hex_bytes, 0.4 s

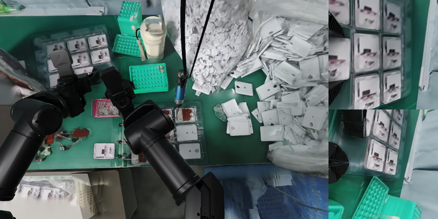R -186 728 322, -37 53 76, 90 0 44, 0. L -299 735 334, -14 74 66, 98 0 20, 71. Camera 755, 0 97 25, 100 0 0

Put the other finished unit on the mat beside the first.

8057FE802800800800FF57677694B27AA80185A4B2
